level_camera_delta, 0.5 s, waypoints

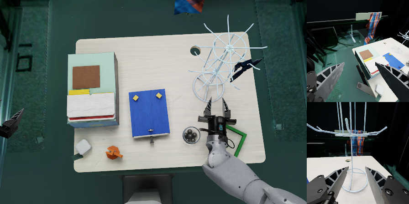R 250 1036 257, 11 17 98, 99 -2 -11, 42. L -433 806 175, 31 60 74, 93 -4 -36, 78. Camera 1163, 0 97 23, 100 0 0

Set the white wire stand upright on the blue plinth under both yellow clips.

R472519539496511501489
